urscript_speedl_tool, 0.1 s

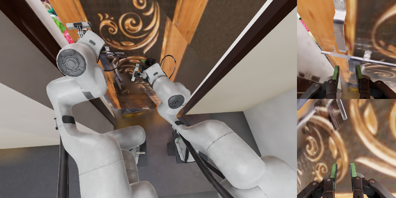R -5 562 478, -39 37 84, 28 -82 49, 30. L -259 472 474, -21 62 75, 97 2 26, 37. Camera 1610, 4 91 42, 100 -4 0

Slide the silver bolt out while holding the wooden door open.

speedl(in_tool([0.106, 0.015, 0.060, -0.07, 0.26, -0.41]), a=5) # right
rq_move(170) # right
speedl(in_tool([0.056, -0.014, -0.003, 0.02, 0.09, -0.05]), a=5) # left
rq_move(150) # left
